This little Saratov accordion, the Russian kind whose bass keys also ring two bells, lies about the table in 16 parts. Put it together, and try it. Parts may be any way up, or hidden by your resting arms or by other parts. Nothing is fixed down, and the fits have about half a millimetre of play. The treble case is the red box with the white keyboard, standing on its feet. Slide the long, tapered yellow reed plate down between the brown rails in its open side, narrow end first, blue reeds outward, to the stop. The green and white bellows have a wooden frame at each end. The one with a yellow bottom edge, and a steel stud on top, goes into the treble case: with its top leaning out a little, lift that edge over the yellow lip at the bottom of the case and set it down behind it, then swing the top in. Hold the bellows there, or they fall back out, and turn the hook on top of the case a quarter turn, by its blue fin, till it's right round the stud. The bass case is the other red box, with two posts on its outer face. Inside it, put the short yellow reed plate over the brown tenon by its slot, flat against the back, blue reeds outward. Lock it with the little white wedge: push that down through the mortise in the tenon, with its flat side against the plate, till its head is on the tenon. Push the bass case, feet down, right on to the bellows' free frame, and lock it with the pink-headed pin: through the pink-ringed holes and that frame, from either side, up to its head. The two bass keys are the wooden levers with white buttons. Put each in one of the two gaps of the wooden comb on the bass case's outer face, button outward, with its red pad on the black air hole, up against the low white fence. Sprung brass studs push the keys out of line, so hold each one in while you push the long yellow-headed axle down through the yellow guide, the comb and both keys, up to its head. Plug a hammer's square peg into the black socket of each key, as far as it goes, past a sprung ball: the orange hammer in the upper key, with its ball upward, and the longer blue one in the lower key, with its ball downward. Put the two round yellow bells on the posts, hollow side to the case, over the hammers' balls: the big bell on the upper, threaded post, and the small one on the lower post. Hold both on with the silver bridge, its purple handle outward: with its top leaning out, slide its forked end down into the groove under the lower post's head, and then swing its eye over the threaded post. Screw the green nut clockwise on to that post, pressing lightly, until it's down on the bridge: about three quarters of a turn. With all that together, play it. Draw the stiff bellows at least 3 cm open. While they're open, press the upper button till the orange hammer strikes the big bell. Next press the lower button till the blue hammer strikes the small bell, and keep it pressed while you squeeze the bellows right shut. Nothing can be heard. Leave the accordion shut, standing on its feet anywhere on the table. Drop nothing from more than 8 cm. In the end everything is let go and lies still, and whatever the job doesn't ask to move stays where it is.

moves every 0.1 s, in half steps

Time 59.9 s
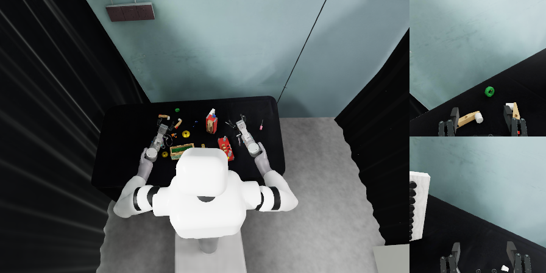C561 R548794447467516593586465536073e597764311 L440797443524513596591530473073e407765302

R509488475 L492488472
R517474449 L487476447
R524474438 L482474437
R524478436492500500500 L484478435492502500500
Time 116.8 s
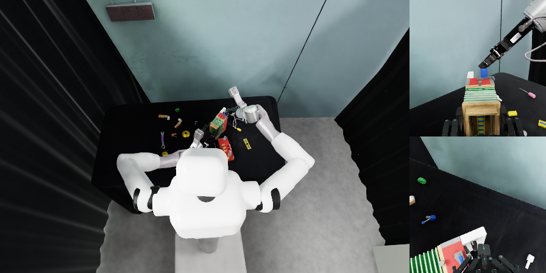C561 R534776448463571560585499553000e607729344 L514783423560501580580500440058e409743347

R491504488
R489500485
R491498485
R493498482
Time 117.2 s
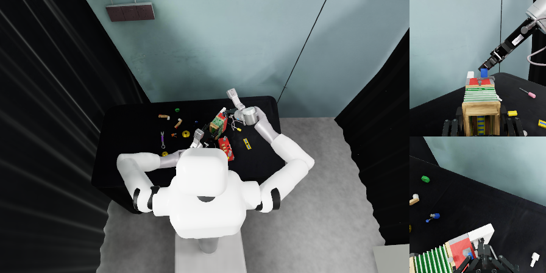C561 R532777445463571560584499553000e607730343 L514783423560501580580500440058e409743347

R497498482
R501498482
R501498482
R499498480
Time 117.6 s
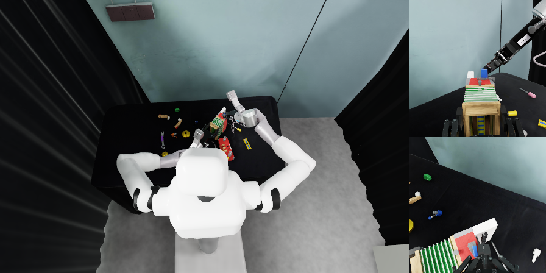C561 R532777442463571561585499553000e609730342 L514783423560501580580500440058e409743347

R499498480
R495498480
R491498479
R485498481
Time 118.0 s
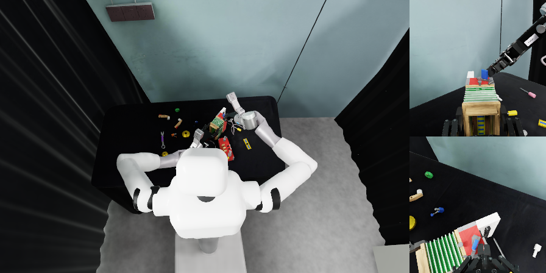C561 R532777439464571561585498553000e610730340 L514783423560501580580500440058e409743347

R485498485
R485498489
R486498493
R486496495
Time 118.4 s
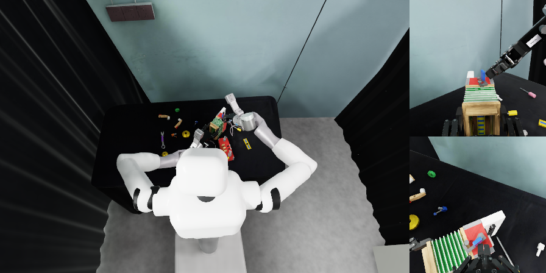C561 R530777437464571561585499553000e610730340 L514783423560501580580500440058e409743347

R488496495
R488496497
R488496497
R490496497
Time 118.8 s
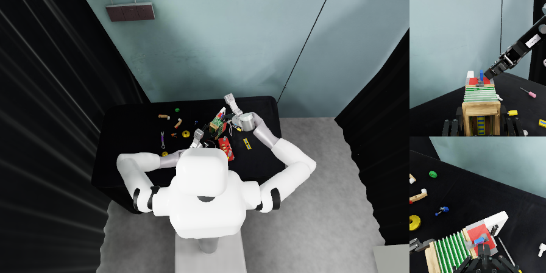C561 R528777437464571561585499553000e609731340 L514784423560501580580500440058e409743347

R492496498
R496496496
R500496492
R503496490
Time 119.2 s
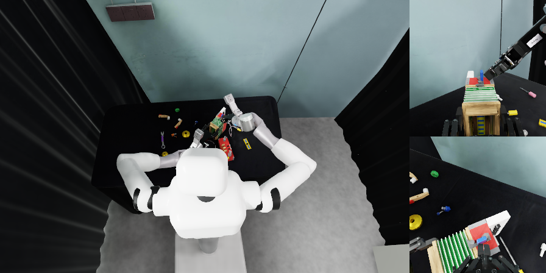C561 R528777436463571560585499553000e609731340 L514784423560501580580500440058e409743347

R510498493
R510498497
R506498500
R502496500
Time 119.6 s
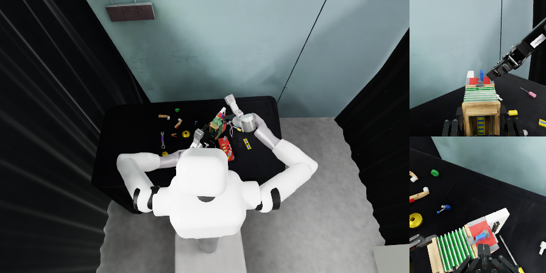C561 R529777435463571560584499554000e610730339 L514784423560501580580500440058e409743347

R502496500
R502496500
R504498502
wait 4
R500470498
R502440496498504500500
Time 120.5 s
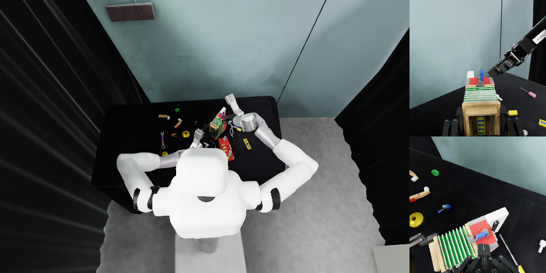C561 R529774434463572559585500553000e611730339 L514784423560501580580500440058e409743347

R500424498
R502448472500506498540
R507472444496510496540
R504486440494508498540
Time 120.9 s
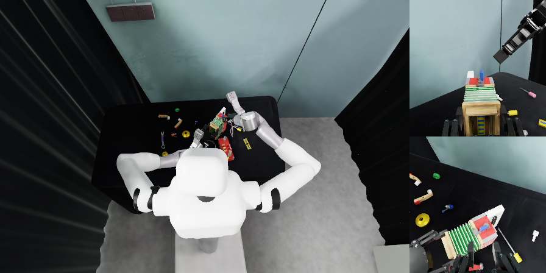C561 R530765429467573560588500548029e612728338 L514784423560501580580500440058e409743347

R507508444496508498540 L494500496500508500490
R508526439496508498530 L486500495502516500490
R506534436492506496517 L478500499504516500490
R506540440492506496505 L476500505502514500490
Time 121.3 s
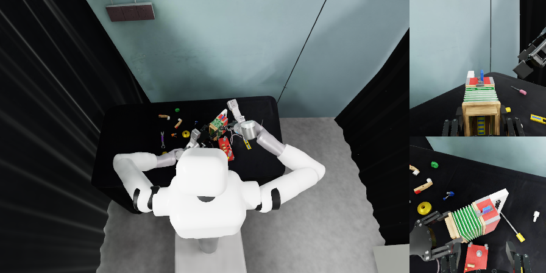C561 R532768416472576559591501542071e616727332 L512784422568500573573499432058e406741346

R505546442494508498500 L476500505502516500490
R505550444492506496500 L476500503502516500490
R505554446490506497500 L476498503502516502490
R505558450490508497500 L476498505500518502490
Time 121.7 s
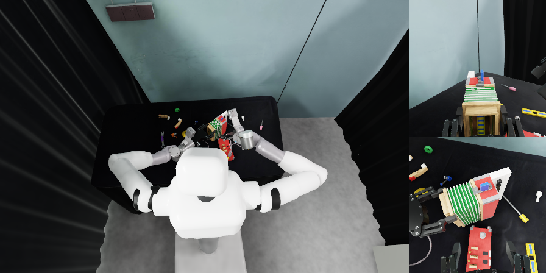C561 R533776407476578557593501537071e618728328 L510784421577500564564499423058e403738345

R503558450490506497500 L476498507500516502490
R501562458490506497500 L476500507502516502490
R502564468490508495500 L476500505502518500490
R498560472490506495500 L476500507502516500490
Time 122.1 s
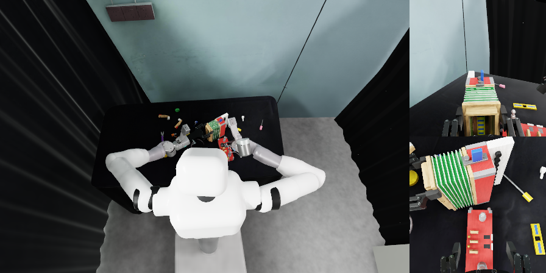C561 R535788399482583553595500531071e617731327 L507784421585500552552499415058e401736345

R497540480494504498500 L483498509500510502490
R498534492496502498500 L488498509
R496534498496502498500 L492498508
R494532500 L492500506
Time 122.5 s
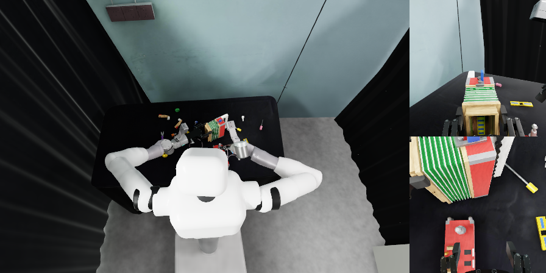C561 R535796398485585551596500529071e615735327 L505784421588500548548500412058e401735345

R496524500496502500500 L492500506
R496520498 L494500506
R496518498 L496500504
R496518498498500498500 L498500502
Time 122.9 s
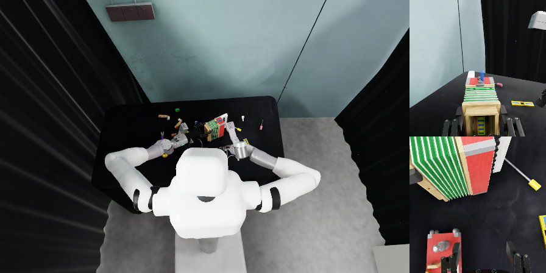C561 R535800398486586550596500528071e614736328 L505784421588500548548500412058e401735345

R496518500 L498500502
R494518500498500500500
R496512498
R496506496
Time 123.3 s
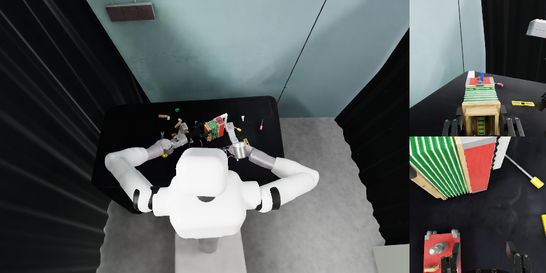C561 R534802398486586549596499528071e613737328 L505784421588500548548500412058e401735345

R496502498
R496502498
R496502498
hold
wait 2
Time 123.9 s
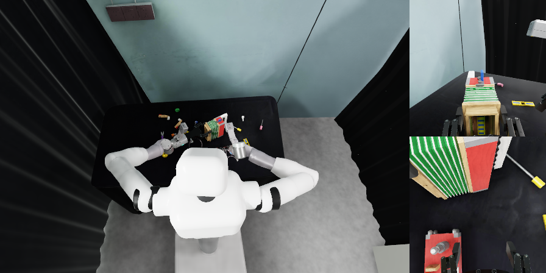C561 R534803398486586549596500528071e613738328 L505784421587500548548500413058e401735345

L500500500500500500514
L500500500500500500513
L500500500500500500511
L502504496
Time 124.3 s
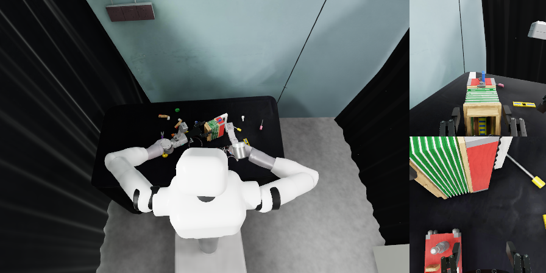C561 R534803398486586549596500528071e613737328 L504783422587500549549500413069e400735345

L502504496
L502502496
L502502496
R502488472494500498500 L481502485
R503474446490500497500 L458502474
R503468446492498496500 L454504475
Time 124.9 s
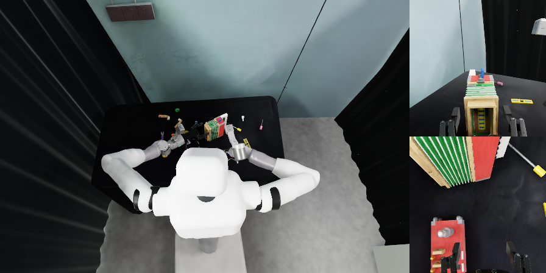C561 R534800391487589544596500528071e614736328 L499783419587500549549500413070e397733343

R493458456494498496500 L467494480500504508500
R486446461492498496500 L475484483499510518500
R478442467494496498500 L475474491501510520500
R468444472494496498500e491454555 L471468492501510522500
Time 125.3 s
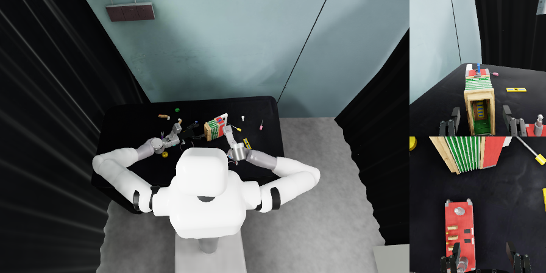C561 R531792381489592536596500528071e614733331 L494781416589511543543505410070e391726339

R460446470492496496500e485404585 L467468486501512524500
R467446480494496494500 L465466490501510520500
R471490492494496494500 L459466490501510522500
R472538496492496494500 L453462485502512526500
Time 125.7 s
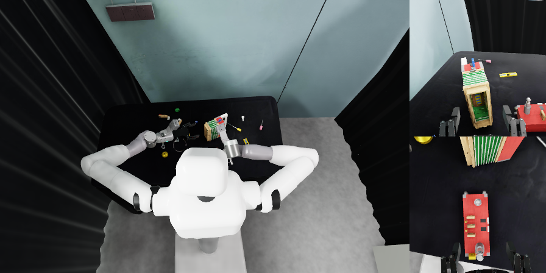C561 R524788377490595529595500530071e609721345 L486776412590527535534511406070e385717334

R477550491490496495500e468494536 L459462490501508522500
R486556495492498496500e479490525 L455462491501510520500
R496560508 L447464483501512524500e478474461
R500556504 L449464493503508522500e482480463
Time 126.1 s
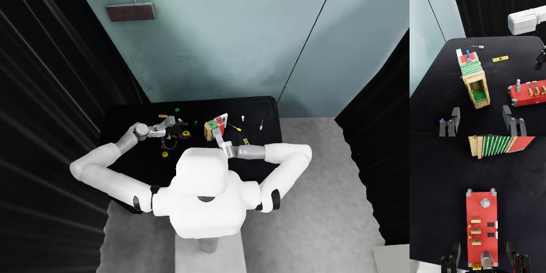C561 R521799377492596526595500531071e605722349 L476770409586542528524516404070e380710327

R502530496 L453462491501508520500
R500508498e496482508 L445462485501512522500
Re497474510 L447462491503510520500
R502496504 L445466491501508522500
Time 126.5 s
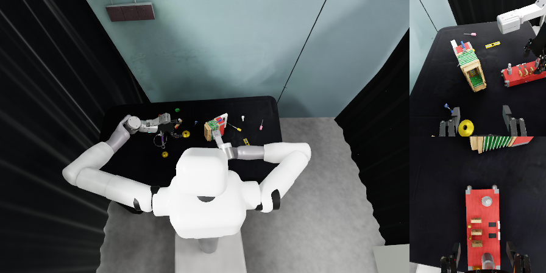C561 R521802376492597525595500531071e604721350 L465764406580555522513518403070e378705321

L441466485501510524500
L447466491503510520500
L445470491501510522500
Re496478508 L437472488502510526500
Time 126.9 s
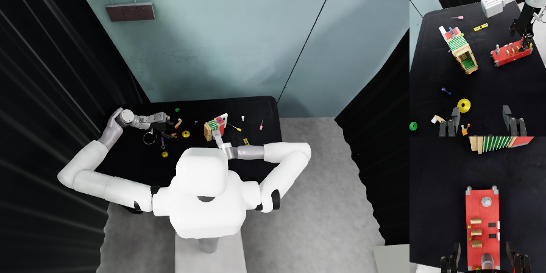C561 R521802376492597525595500531071e604720350 L453760402571569515502519402070e377702318

Re497474510 L446472493503508520500
R500498504 L443478491501508520500
L435482486500512526500
L449482493501508520500
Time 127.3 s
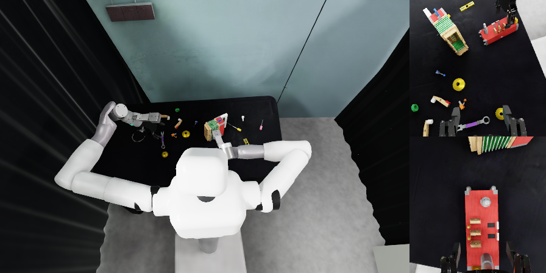C561 R521802376492596525595499531071e604718351 L442757399561579510492518402070e376700316

L449486493503508522500
L437496486502512528500
Re496480508 L457494493501508518500
Re496480508 L459502492499510520500
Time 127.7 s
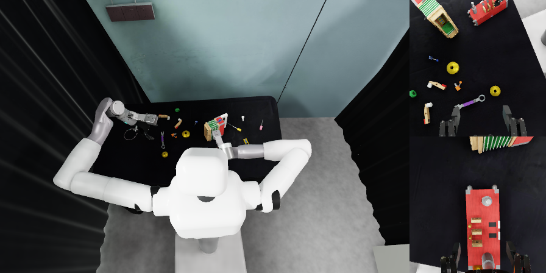C561 R521802376492597525595500531071e603716352 L431756396547588506481517403070e376698315

L443514485500514530500
L441522487500516534500
L447530487500516534500
L459546488500516534500
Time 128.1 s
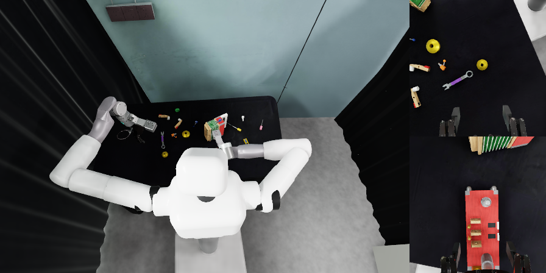C561 R521802376492596525595500531071e603716352 L420761394528596503469511406070e377692316

L473550490500514530500
L488540493497512520500
Re496484506 L494536494497508514500
Re496484506 L496534498499506512500
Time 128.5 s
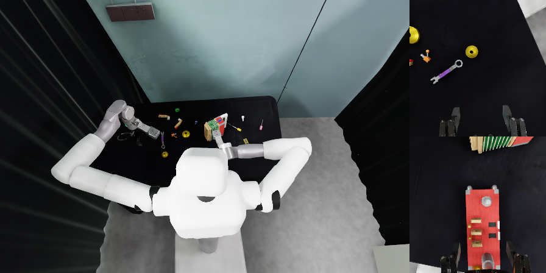C561 R521802376492597525595500531071e603714353 L415770393510599501460505409070e379690319

L500530496499506510500
L500524496498504508500
L500520498498504506500
L500518498500504506500
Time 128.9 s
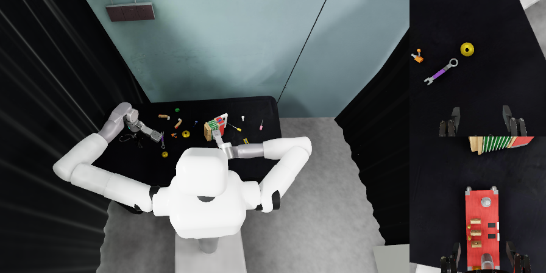C561 R521802376492596525595500531071e602714353 L415775393505600500457502410070e379690321

L500516498500504506500
L500516498498502506500
L500516498498502506500
L500512498
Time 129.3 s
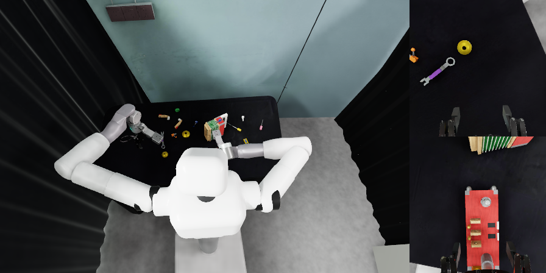C561 R521802376492596525595500531071e602713353 L414778393501600500456500410070e380690323

L502506498
Re498490502
Re498490502
hold
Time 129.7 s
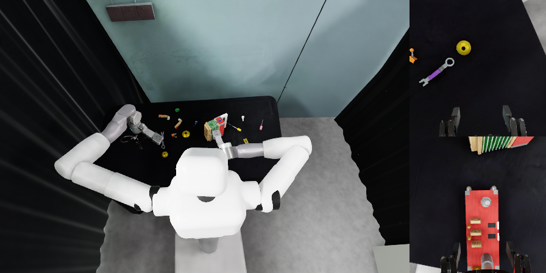C561 R521802376492596525595500531071e602713354 L414778393501600499456500410070e380690323

hold
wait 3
R500518502
R498530504
R500530502
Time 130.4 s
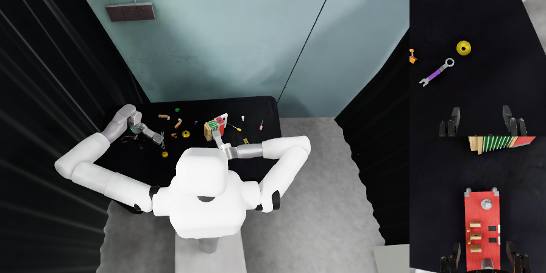C561 R521804377492596525595500531071e601713354 L414778392501600499455500410070e380690323

R500526500
R500524502
R500520502
R500514502
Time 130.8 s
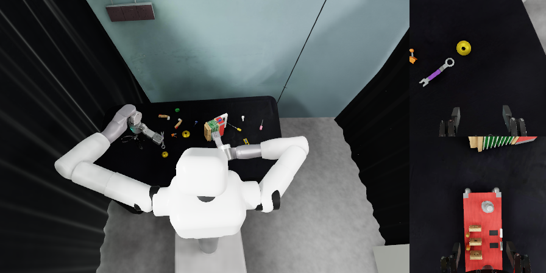C561 R521809378492596525595500531071e600715355 L414778392501600499455500410070e380690323

R500514500
R500516500
R500516502
R500514502
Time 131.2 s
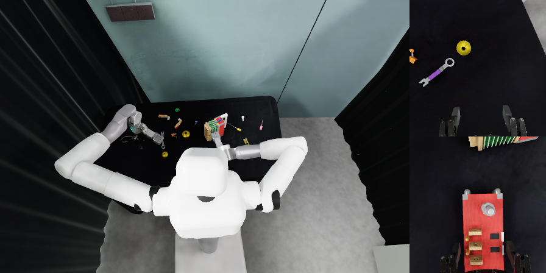C561 R521811378492596525595500531071e600716355 L414778392501600499455500410070e380690323

R500508500498500500460
R500504498498500500460
R500502500500500500460
R500502500500500500460
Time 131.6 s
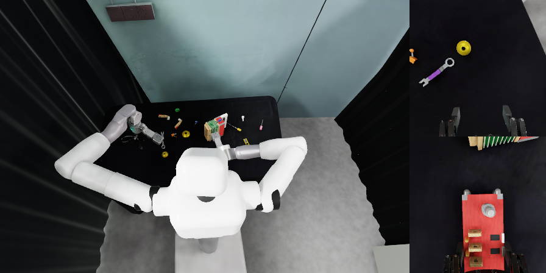C561 R520812378492597525595500531060e600717355 L414778392501600499455500410070e380690323

R500502498500500500460
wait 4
R500478500498496500490
R500454500498494500490
R485444511502482500490
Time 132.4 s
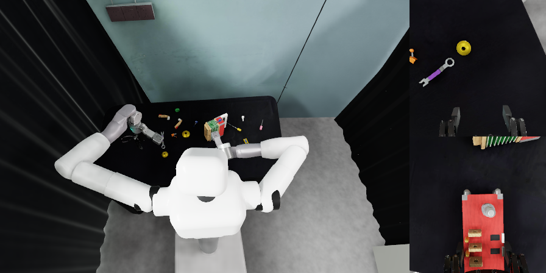C561 R520809377492597522594500534060e600715355 L414778392501600499455500410070e380690323

R473448518504470502490
R451458521504466502490
R440466528504466500490
R428476530502466502490
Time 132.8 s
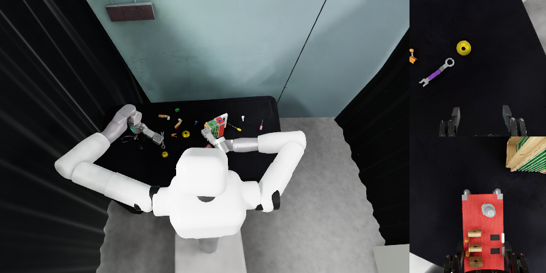C561 R512801380487597521584500555060e596710358 L414778392501600499455500410070e380690323

R428482532502470502490e454510529
R447488525504480500490e465516518
R445498517502478502490
R435506518500472502490
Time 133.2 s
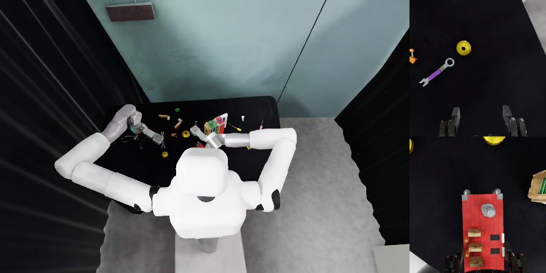C561 R498799385482597518570500572060e587712364 L414778392501600499455500410070e380690323

R447502519500480500490
R451510517500478500490
R449516519502472500490
R463514512500480500490
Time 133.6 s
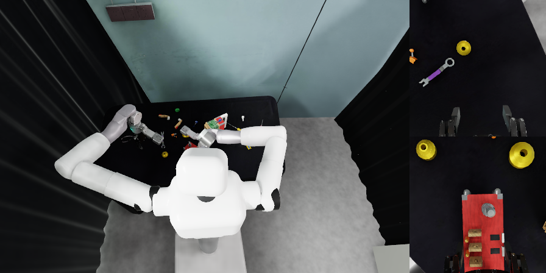C561 R489802388479597515556500583060e578714367 L414778392501600499455500410070e380690323

R474518508500482500490
R481524509500478502490
R484526505500480500490
R494516502500490498490
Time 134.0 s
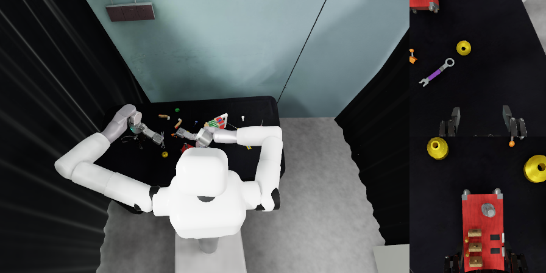C561 R485806390477597512544500590060e574716368 L414778392501600499455500410070e380690323

R498514500e488488505
R500516502e492486504
R502512504
R498510504
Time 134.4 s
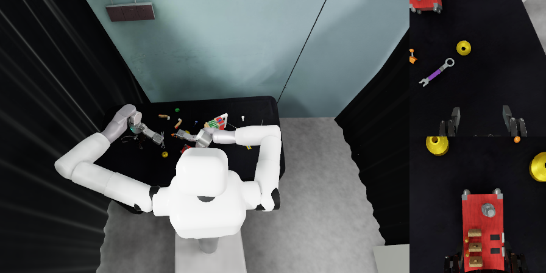C561 R485810390477597511544500590060e572715368 L414778392501600499455500410070e380690323

R498512504
R498512500
R500508500
R498506500
